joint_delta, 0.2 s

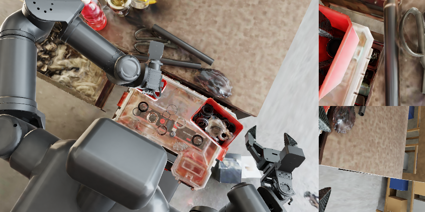R joints 19 -8 -28 -153 17 71 58, 378 -342 183, 78 21 -58, 27 -96 2, 95. L joints 93 145 60 -122 161 -24 71, 320 96 25, 4 12 -99, 35 -93 -10, 41. Camera 148 -50 1061, 12 7 -99, 50 -87 0

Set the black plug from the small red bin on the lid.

L499499500500501503500501
